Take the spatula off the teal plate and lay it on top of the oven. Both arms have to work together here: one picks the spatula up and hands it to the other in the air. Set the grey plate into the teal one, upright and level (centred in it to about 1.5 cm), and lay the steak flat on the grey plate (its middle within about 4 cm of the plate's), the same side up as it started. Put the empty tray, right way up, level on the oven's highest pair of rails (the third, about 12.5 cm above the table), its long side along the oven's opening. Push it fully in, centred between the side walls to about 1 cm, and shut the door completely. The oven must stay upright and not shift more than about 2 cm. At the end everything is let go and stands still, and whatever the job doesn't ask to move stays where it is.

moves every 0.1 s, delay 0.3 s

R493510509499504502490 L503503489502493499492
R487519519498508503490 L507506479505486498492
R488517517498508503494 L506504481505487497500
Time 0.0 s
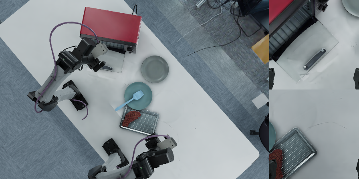C586 R532764201538587530558502419090 L452765311535590527558502418090

R486513516499508502489 L504500482506486495492
R486511516499509501490 L503501483506486494492
R480517523499506502495 L505508473506489495495
R477519526499505503489 L504509470505490494492
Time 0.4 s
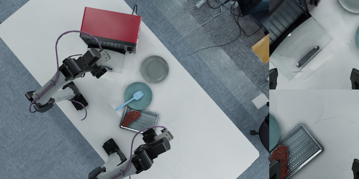C586 R528770206534590527558503418077 L454768303533589530560505420080

R479518524499506503489 L502508474506489493492
R479518525499506504494 L501508475506489492500
R488512516499506503500 L500505487505489493500
R488516517498506503490 L500505488504490492492
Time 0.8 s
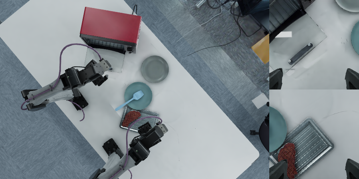C586 R519777216530592524557503418060 L455772290534587536563507423067

R485517520497505503490 L499507487504490492492
R478522526496503505495 L500511478505493492500
R485516518497504504500 L500506486504493493500
R486517516497505503490 L500506488504492491492
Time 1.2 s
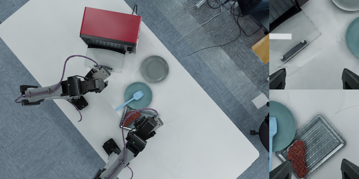C586 R514782223527594522555504417050 L455776282536584540565507425059

R484518518497504503490 L500508487504491490492
R477523525497502504494 L499513479504494489500
R484518518497502504500 L500507488503493491500
R486519517497503504490 L501508489503493489492
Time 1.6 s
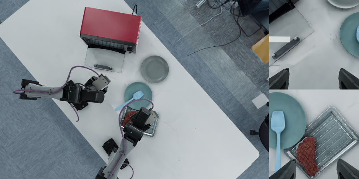C586 R508787229523595520555504417043 L455779275540582542566506425054

R484519519497503504490 L503510486503494487492
R478524524496502506494 L503517477503497486500
R476527526496501506500 L505520476503499485500
R478527525497502507500 L507522478503500484500
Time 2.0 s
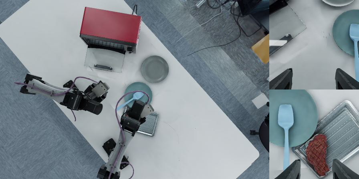C586 R503793236519597517556504417033 L455783267545578543565504424046

R479525525498501506500 L509526478504502485500
R484518520499502505500 L509518485503501487500
R485520520499501505500 L510515498503499491500
R487521519499501505500 L510512509503498494500
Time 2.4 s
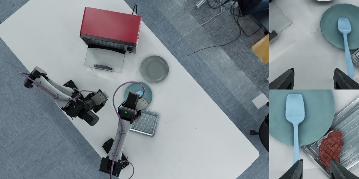C586 R496803244513598511557502418030 L455793257555572542560501420044

R487523519498500505500 L508514514505498498500
R488521518498500505500 L507512514505500500500
R491512513499500503500 L506505509505501499500
R494508508 L504501505504501499500
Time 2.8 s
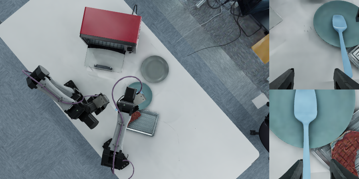C586 R492811249509599509557503418030 L456800255559569542559499419044

R496507504500501502500 L502499503503501499500
R497509501498501502500 L501498503
R496513497496500502500 L500499504
R496515495495500502500 L500499504
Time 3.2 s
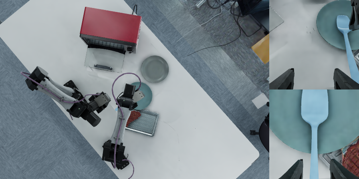C586 R490816253506599509557503418030 L458803257559568544558501419044

R496514493495500502500 L500499504
R496514493495500502500 L500499504
R496513493495500502500 L500499503
R496511494496500501500 L500499502
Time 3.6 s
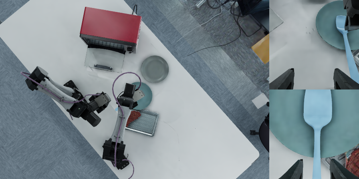C586 R490819254506599508557504418030 L458803257559568544558502418044

R496508494496500501500
R496506494497500501500
R497505495497500501500
R496505494496500501500
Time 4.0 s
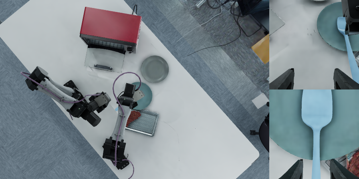C586 R490821253506600507557503418030 L458802258560567545558503419044

R496504494496500501500
R497503494496500501500
R498502495497500501500
R499501496
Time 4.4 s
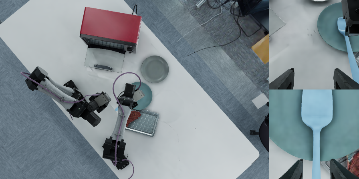C586 R490822253506600507557503418030 L458802258560566545558503419044

R499500498
hold
hold
hold
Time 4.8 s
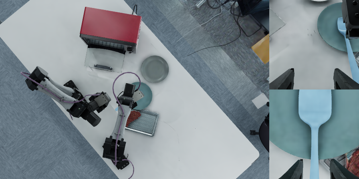C586 R489822252505600505557501418030 L458802258560566545558503419044

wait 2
R503513506502501500500
R506526512504501500500
R507531510503501500500
R506529508502501500500
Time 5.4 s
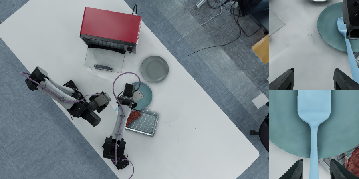C586 R489823252505600505557501418030 L458802258560566545558503419044

R505520507
R505516505503501499500
R505511503
R505507501501501499500
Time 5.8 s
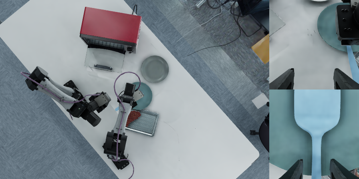C586 R489832253504600503557501418030 L458802258560566545558503419044

R505503502501501499470
R505502501501501499470
R504501501501501499489
R505501501501501499489
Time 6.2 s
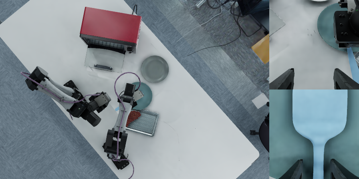C586 R489835253504600504557501418011 L458802258560566545558503419044

R505501501501501499489
R504490497499501500490
R502478492497501500490
R503468497499500500490
R504458505502500499490
R504462509505500498490
R504469508505500498490
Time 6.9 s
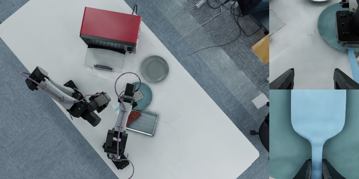C586 R489834251503600501557499418011 L458802258560566545558503419044

R503478503504500499490
R503483502503500499490
R503483504504500499490
R503483505504500499490
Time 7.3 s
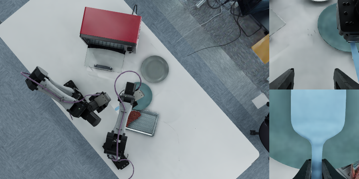C586 R489828252503600501557499418011 L458802258560566545558503419044

R503484505504500499490
R502489505504500499490
R501495502
hold
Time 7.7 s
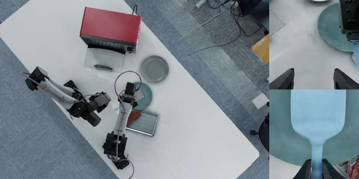C586 R490825253504600503556500417011 L458802258560566545558503419044

R500502500
R500502500
R500502500
R500502500
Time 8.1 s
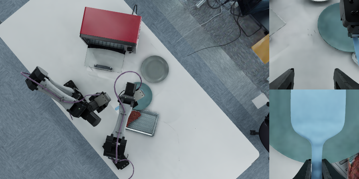C586 R490824253504600505556502417011 L458802258560566545558503419044

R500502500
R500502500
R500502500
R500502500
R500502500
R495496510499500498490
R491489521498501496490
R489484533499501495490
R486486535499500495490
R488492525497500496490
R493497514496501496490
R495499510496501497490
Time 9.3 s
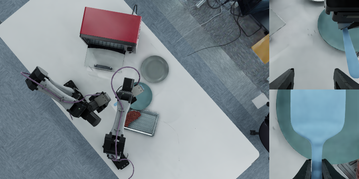C586 R488819262507599508557503418011 L458802258560566545558503419044

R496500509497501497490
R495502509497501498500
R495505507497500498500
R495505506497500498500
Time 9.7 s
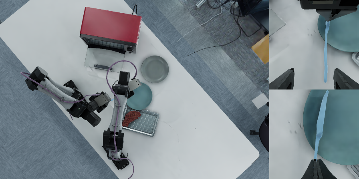C586 R485814271510599510558503419000 L458802258560566545558503419044

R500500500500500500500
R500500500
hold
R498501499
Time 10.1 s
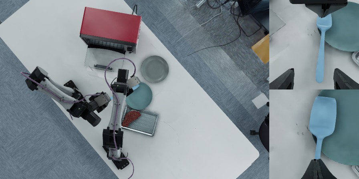C586 R484813273510599511559503419000 L458802258560566545558503419044

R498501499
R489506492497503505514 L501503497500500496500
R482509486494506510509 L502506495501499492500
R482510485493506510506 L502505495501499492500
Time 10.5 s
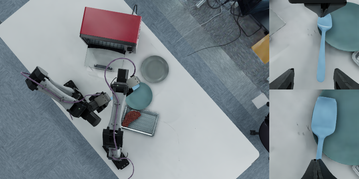C586 R484813273510599511559503419000 L458802258560566545558503419044

R481512483492506511508 L504504493501499491500
R481513482491506510510 L505503494501498491500
R481515482491506510505 L504505494502499492500
R483514484491505508500 L503503495502499493500
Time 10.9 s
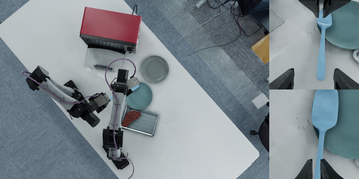C586 R481814271504600508555505416013 L457805257562564545558502418044

R486514485492504507508 L502502495502500494500
R487514487492503506508 L502503496502500495500
R488515486492502505500 L501505497503501496500
R489515487492502504500 L500505497504501496500
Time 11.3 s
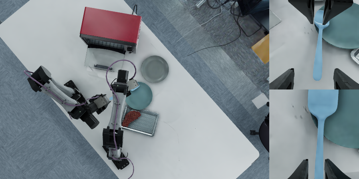C586 R478816269497600505550505414021 L457807255564561546557501418044

R489516486492501504500 L500505496504501496500
R490514488493501504500 L501503496503501497500
R492513489493501503500 L502500498502500497500
R493511491494501502500 L502498500501500496500
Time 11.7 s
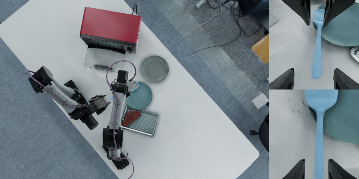C586 R477817267495600503549505413025 L457810254565560546556503417044

R494511491494501502500 L502498500501500497500
R494511491494500502500 L502498500501500497500
R494511492494500502500 L502497499501500497500
R495510492495500502500 L502497499
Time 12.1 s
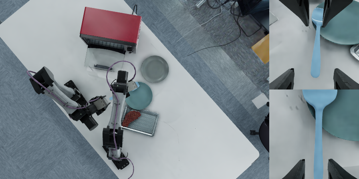C586 R476818267493600502548505413025 L457811254566559546556503417044

R497508494496500501500
R499503496
hold
hold
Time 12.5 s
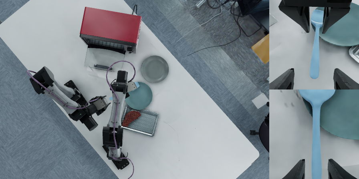C586 R475820265492600498548502413025 L457810253567558546555502417044

hold
hold
hold
R499514505502500500500
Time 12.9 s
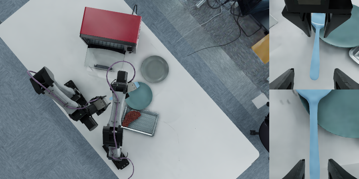C586 R475820264492600496548501412025 L457810254568557547556503417044

R497528508504499500500
R496534506503499500500
R497532506
R499523507503500500500
R500518506503500500500
R500512505
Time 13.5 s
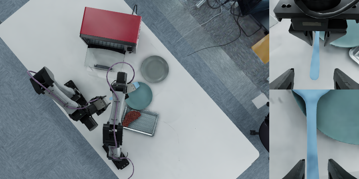C586 R473829263492599494549499413025 L457810254568557547556503417044

R500508503
R500504503502500499474
R500501504502500499474
R500501504501500500487
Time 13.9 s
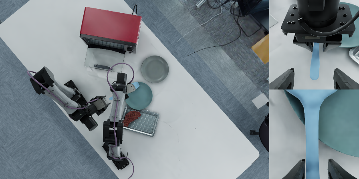C586 R473833263492600495549500413025 L457810254568557547556503417044

R500501504501500500487
R500501504502500500487
R502485500500498499490
R504470496498496498490
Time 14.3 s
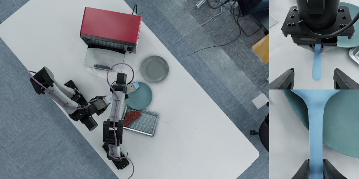C586 R473834263491600495549500413013 L457810254568557547556503417044

R508458503501494496490
R512451512506492495490
R511460510507493495490
R509470505505495496490
R508477500504497496490
R507480501504498497490
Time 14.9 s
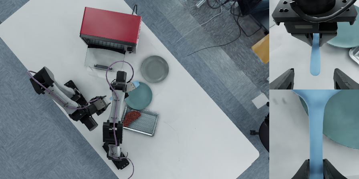C586 R474827265493600495552500415013 L457810254568557547556503417044

R507480503505498497490
R507480503505498497490
R506482504504498497490
R504487503503499498490
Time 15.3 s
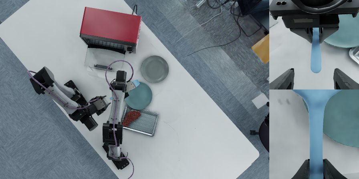C586 R474826265494600495554499416013 L457810254568557547556503417044

R502495503
R501500500
hold
hold
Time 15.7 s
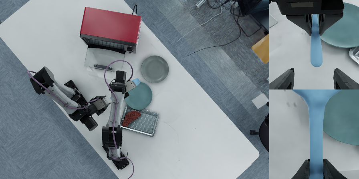C586 R475820266496600499556501417013 L457810254568557547556503417044

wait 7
L512504499499501499500
R500502500 L523507499499503498500
R500502500 L528509498498504497500
L525511500499503498500
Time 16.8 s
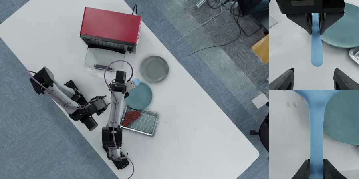C586 R475820266496600499556501417013 L458810253568557547555502417044

L521510500499503498500
L517509502
L511506502
L509504501499502499500
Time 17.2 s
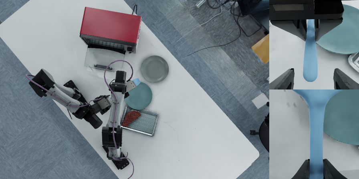C586 R475820266496600499556501417013 L464813255568556547556502417044

L507505502
L506507505500500500500
L505508506
L505505504
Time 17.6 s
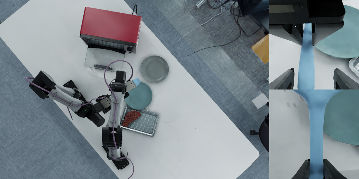C586 R475820266496600499556501417013 L466815256569556546555501417044

L503504503499500500500
L500503503500499501500
L500503503500499501460
L500503503500499500460
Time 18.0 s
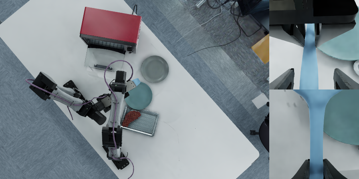C586 R475820266496600499556501417013 L467816258568556547556502417044

L500502502499499500477
R498501501 L501501501499500499484
R498501501 L501501501499500499484
R498501501 L501501501499500499484
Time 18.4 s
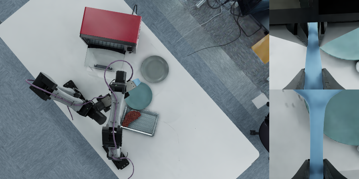C586 R476820265497600498557500417013 L467817258567557548556504417016

hold
hold
hold
hold
hold
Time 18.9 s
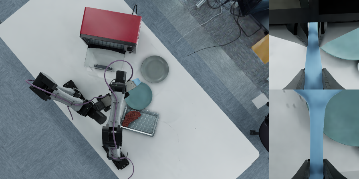C586 R476821266497600499556501417013 L467817259567557548556504417016

hold
hold
hold
hold
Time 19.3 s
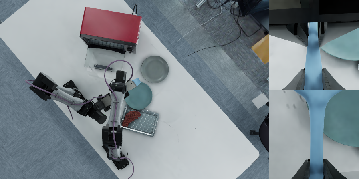C586 R476821266497600498556500417013 L467818259567557548556504417016

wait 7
R500498500500500500526
R500498500500500500526
R500498499500499500520
R501497497 L499499502
R505483501 L499499503503499501490
R509469504501499501500 L499499503503499501490
